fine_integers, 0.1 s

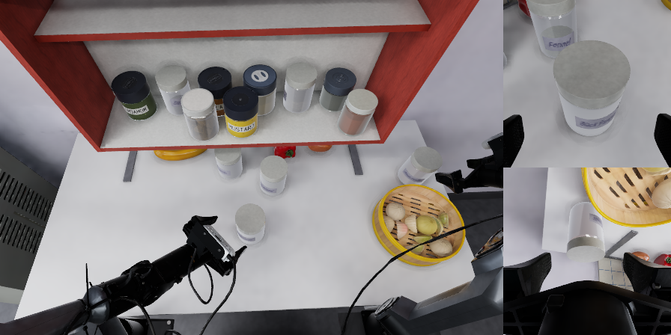R 344 -532 160, 58 23 -78, -36 93 1, 98. L 205 63 127, 55 -62 -56, -75 -67 1, 98. Camera -5 1 803, 51 -1 -86, -3 -100 -1
34395,-53164,16049,-4494,24350,1658,9840,20473,6276,12750,22614,-10027,11928,9819

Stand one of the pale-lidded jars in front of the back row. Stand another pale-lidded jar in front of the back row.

35659,-53209,14781,-4706,24008,1736,9934,20363,6374,12366,22645,-10131,11837,9940
